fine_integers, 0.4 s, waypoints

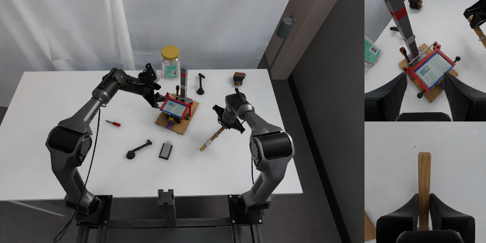R 341 -247 84, 12 -3 -99, -72 -69 -6, 14. L 418 42 218, 30 -61 -73, -92 -39 -5, 56. Camera -142 -38 951, 50 -1 -87, -1 -100 1
34078,-24717,8357,-28703,12239,-1884,1386,41778,4168,21751,21778,-14645,9013,5570

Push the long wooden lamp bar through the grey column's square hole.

33868,-12499,20575,-26739,8817,-7930,0,27794,7619,27029,24119,-13582,9824,5638
